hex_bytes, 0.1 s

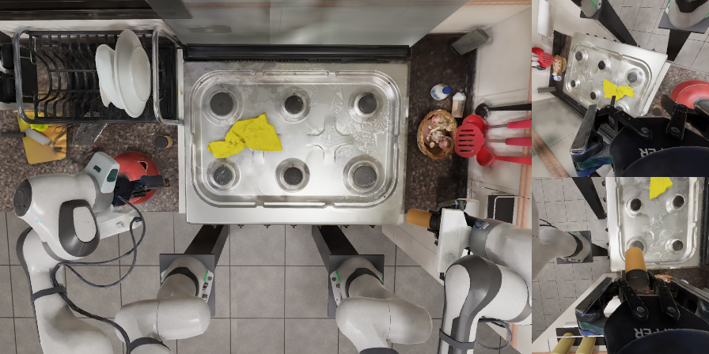R 422 974 -224, -23 97 0, 6 2 100, 43. L -289 1016 -146, 49 87 -7, -83 44 -35, 87. Camera 1372, 0 99 -11, 100 0 0

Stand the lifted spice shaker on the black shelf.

7657D67C57F67647F9F5E7D88A37A37A479F7F2005
